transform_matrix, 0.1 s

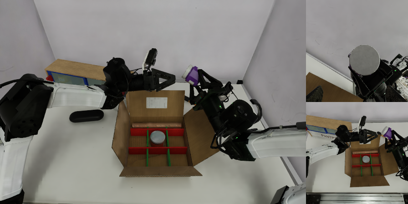R 326 -157 326, 88 36 33, -24 -27 93, 56. L 343 -77 308, -1 -99 15, -74 11 66, 85. Camera -183 -18 678, 74 0 -67, 2 -100 2
right matrix: -0.422 -0.236 0.876 0.326 0.894 -0.272 0.357 -0.157 0.154 0.933 0.325 0.326; gripper: 0.056
left matrix: 0.670 -0.742 -0.006 0.343 0.107 0.105 -0.989 -0.077 0.734 0.662 0.150 0.308; gripper: 0.085

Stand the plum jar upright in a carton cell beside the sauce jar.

right matrix: -0.420 -0.228 0.878 0.327 0.895 -0.261 0.361 -0.156 0.147 0.938 0.313 0.322; gripper: 0.015
left matrix: 0.641 -0.768 0.005 0.342 0.152 0.121 -0.981 -0.082 0.753 0.629 0.194 0.325; gripper: 0.086
